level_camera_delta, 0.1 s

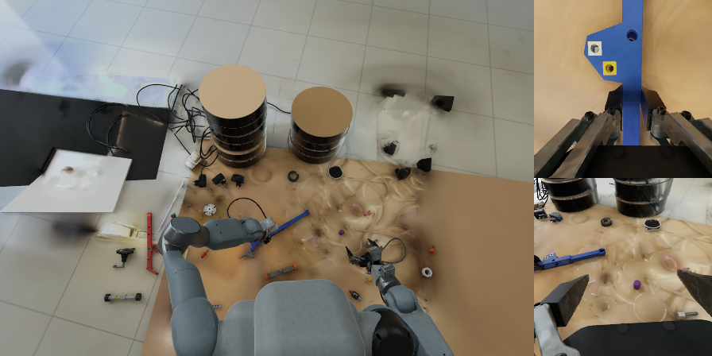R 373 1285 259, -26 57 78, 95 0 32, 101. L -1 1501 336, 24 96 13, 52 -1 -86, 18. Camera 1517, 0 92 40, 100 0 0

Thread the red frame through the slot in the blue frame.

L499472498500500500482
